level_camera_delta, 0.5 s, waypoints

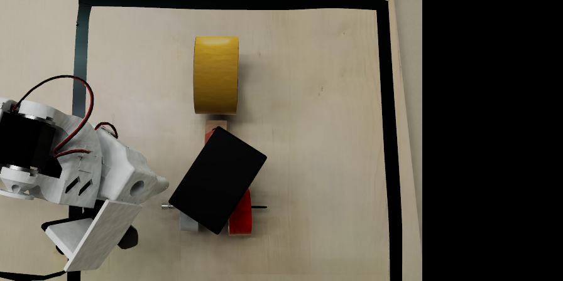R -65 432 26, 41 91 -9, 72 -39 -57, 71. Camera 549, -1 99 14, 100 1 0

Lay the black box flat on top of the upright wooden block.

done
